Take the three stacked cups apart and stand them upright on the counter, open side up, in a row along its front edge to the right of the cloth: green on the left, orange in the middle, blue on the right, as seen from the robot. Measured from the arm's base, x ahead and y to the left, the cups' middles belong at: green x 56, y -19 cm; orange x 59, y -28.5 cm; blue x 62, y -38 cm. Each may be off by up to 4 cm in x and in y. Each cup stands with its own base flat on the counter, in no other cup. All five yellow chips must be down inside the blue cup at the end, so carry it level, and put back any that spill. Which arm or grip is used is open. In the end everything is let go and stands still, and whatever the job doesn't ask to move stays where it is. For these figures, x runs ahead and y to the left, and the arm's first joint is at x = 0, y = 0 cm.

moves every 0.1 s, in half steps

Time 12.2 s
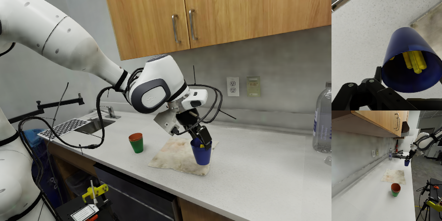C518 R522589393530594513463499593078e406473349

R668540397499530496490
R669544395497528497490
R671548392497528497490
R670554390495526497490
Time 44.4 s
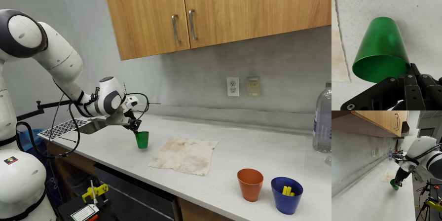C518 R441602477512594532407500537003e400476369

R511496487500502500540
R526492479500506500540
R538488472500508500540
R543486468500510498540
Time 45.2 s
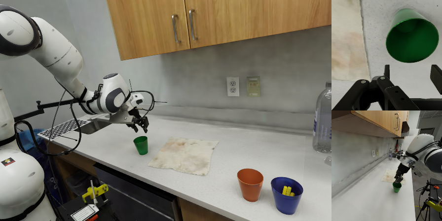C518 R451599471515594531410500544062e400475365

R518496483500504500530
R510498489500502500522
R503500495500502500513
R503502495
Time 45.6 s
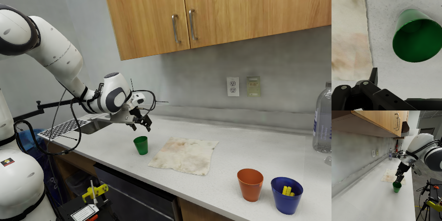C518 R453598470515594531411500545088e400475364

R503502495
R503502495
R503502497
R503502497
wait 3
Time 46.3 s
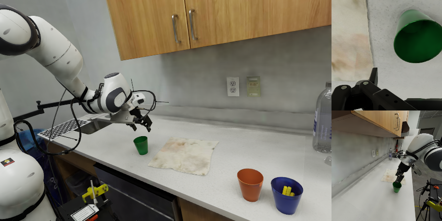C518 R453599469515594531411500545088e400475364

hold
hold
hold
R497500503
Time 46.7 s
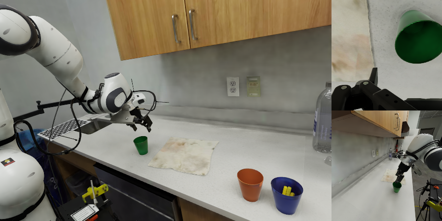C518 R453599469516594531411500546088e400475364

hold
hold
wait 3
R490506502500498500500
R478512504500496500500
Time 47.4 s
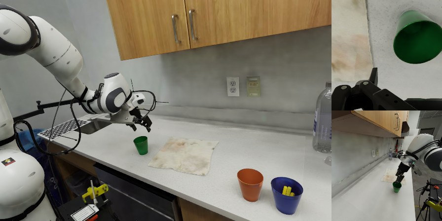C518 R452599469515594531411500545088e400475364

R472520505500494500500
R470526506500494498500
R481534507
R491540506
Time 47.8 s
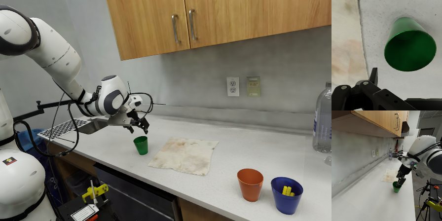C518 R448602469515594530410500543088e400475364

R498548509
R502554510
R505556511
R507556511
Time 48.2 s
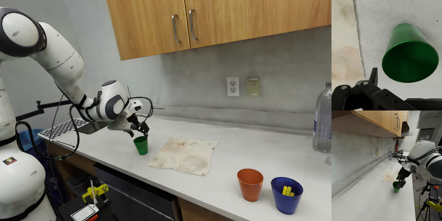C518 R448607468515594530410501543088e401476367

R507546513
R505538513
R505526513
R503518514
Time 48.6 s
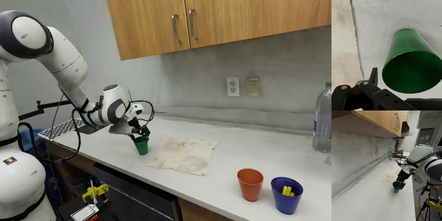C518 R448612468515594530410501543088e403477370

R505512513502498500460
R505510513502498500460
R505510513502498500460
R505510513502498500460
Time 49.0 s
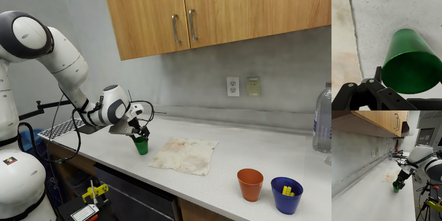C518 R448612468515594530410500543078e403477370

R505510513502498500460
R505510511502498500460
R504510509
R504510507
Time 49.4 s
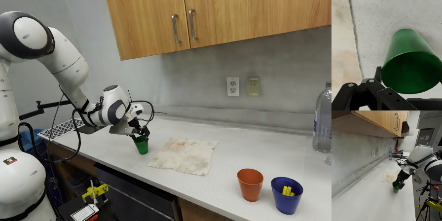C518 R448612469515594531410500543078e404478371

R503510505
R503510505
R503498505
R503486503
R503466503
R503446503
R502440500
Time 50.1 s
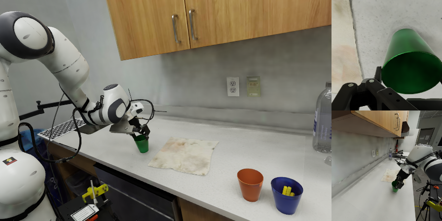C518 R448610471515593532409500542078e404478371

R500438494
R497450488
R497464486
R497476486
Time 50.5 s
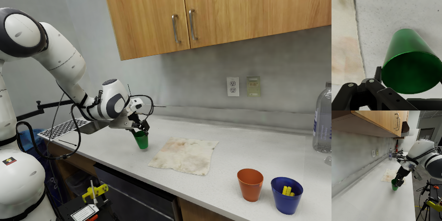C518 R449605472516593533409500542078e402476368

R497482486
R497484486
R497484486
R495484487
R497484488
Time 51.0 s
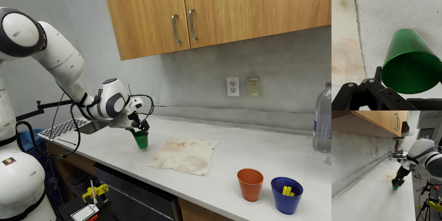C518 R449604471515594532409500542078e401476367

R498486492
R498492492
R496494493
R496496493
R497496495
R499496494
R499496494
R498496492
R499496494
R497496495
R497496495
R497496495
R499496494
R498496492
R499496494
R499496494
R499496494
R510496481500504500490
R523494469500508500490
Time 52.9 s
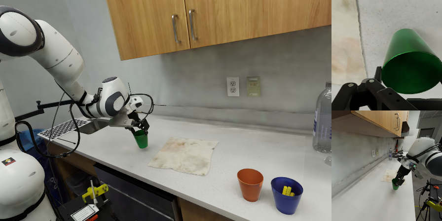C518 R449603470515594531410500543078e401475366

R549494442500514500490
R570492418500520500490
R597492388500528500490
R615490367500534500490
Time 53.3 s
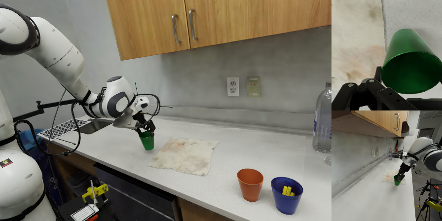C518 R461602459518594529415500553078e401474362

R624490357500538500490
R626492354500540500490
R622494355500540500490
R620496358500542500490
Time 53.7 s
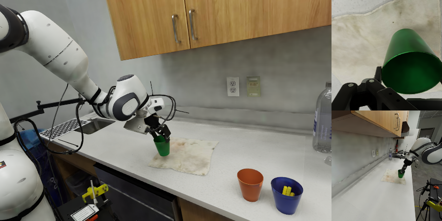C518 R482601438524594525428500569078e402473356

R621498360500540500490
R621500362500540500490
R624502363500540500490
R629504366500540500490
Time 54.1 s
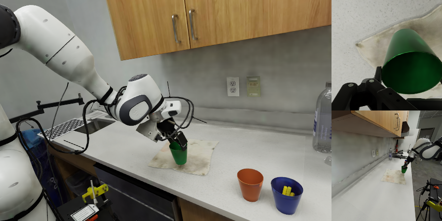C518 R500601416529594519444500583078e405473353

R634508371500538500490
R641516373500538500490
R634526385498534500490
R627536397498530500490
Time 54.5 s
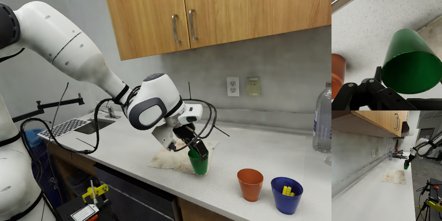C518 R518601395532594514461499592078e410475352

R606544421496522501490
R591550437496518501490
R569554462498512500490
R552554476498508499490
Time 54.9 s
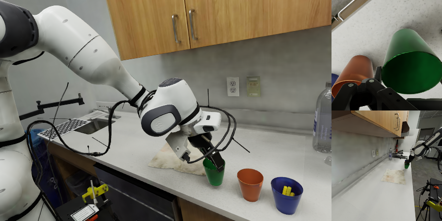C518 R528606385532594511470499596078e418478355

R539548490
R531542498
R525532502
R523524502
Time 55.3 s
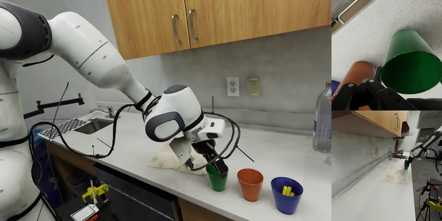C518 R529611384531594510472499596078e422480357

R523516502
R521514501
R521514501
R520514499
R520514499
R520514499
R520514499
R520514499
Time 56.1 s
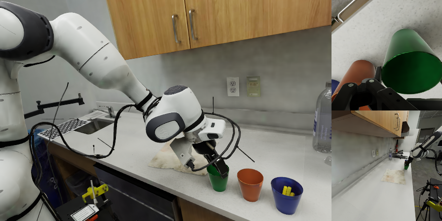C518 R530611385532594510471499596078e423480358

R516514500
R512512499
R506512499
R501512498
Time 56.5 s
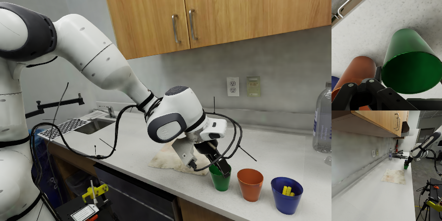C518 R532611385533594510471500596078e424481358

R500512498
R500512498
R500508498498500500514
R500502498498500500510
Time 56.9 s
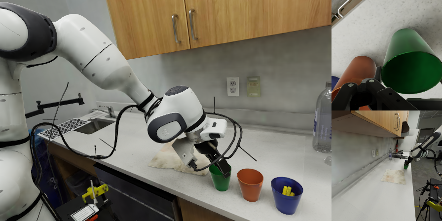C518 R532611385533594510471500596081e424481358

R500486498498500500510
R498468499498500500505
R493436496
R480408495
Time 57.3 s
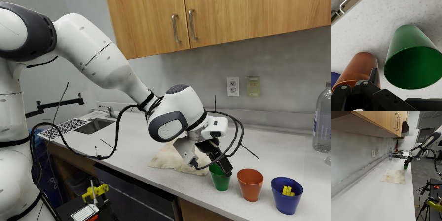C518 R534610385534593510471501596088e424481358

R465394492
R450388492
R446408491
R444430490
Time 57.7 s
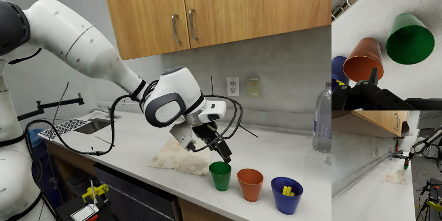C518 R533595384535593510470501595088e415476353

R448460491501502506500
R454480491
R461490493
R467494494
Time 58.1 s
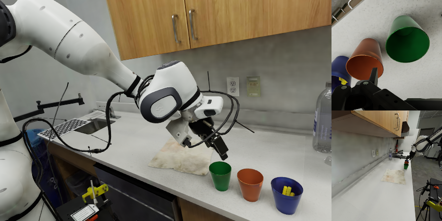C518 R531593383534593510470500596088e411475350

R470494495
R470492495
R470492495
R470492495
R470492495
R472492495
R474490496
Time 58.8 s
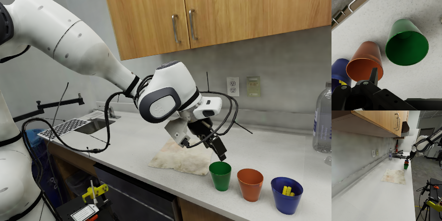C518 R529593383533594510471500596088e411474350

R481490499
R485494498
R489496499
R491498498
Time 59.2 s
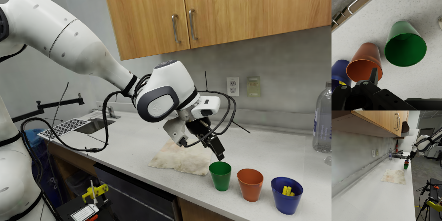C518 R528592383533594510471500596088e409474349

R491496498
R493496498
R493496498
R493496498
R491496498
R492496500
R494496500
R494498500
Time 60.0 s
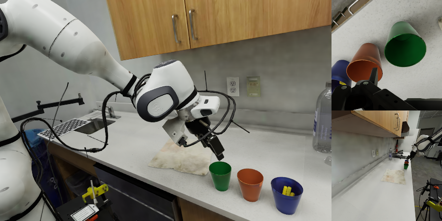C518 R527592383533594510471500596088e409474349

R496498499
R496498499
R496498499
R496498499
R496498499
R496498499
R496498499
hold
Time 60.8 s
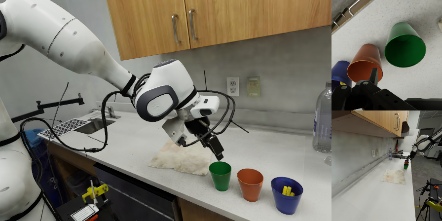C518 R527592383533594510471500596088e409474349

hold
hold
hold
hold
